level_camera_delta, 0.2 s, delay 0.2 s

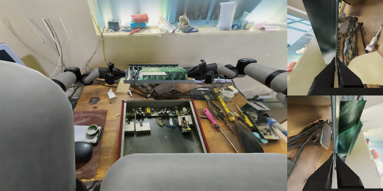R 214 345 484, -92 36 13, -30 -90 32, 6. L -91 353 503, 95 21 23, -12 93 -34, 5. Base. Camera 437, 0 72 70, 100 0 0

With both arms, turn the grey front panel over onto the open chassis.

R495458503474506510494 L494463498473496494495 B500500499
